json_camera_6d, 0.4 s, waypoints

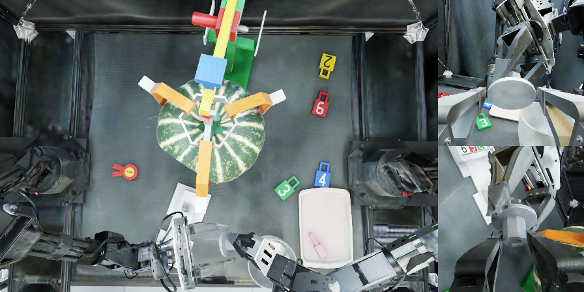R 36 208 629, -74 -11 66, -49 -58 -65, 26. L 17 216 637, 97 -20 -13, 17 97 -19, 62. Camera 853, 0 -9 -100
{"right": {"position": [0.036, 0.208, 0.629], "rotation": [-0.456, 0.807, -0.375, -0.492, -0.580, -0.649], "gripper": 0.026}, "left": {"position": [0.017, 0.216, 0.637], "rotation": [-0.160, -0.162, -0.974, 0.173, 0.967, -0.189], "gripper": 0.062}}

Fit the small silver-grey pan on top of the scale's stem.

{"right": {"position": [0.036, 0.206, 0.629], "rotation": [-0.458, 0.806, -0.375, -0.491, -0.581, -0.649], "gripper": 0.008}, "left": {"position": [0.019, 0.217, 0.638], "rotation": [-0.158, -0.158, -0.975, 0.173, 0.967, -0.185], "gripper": 0.063}}
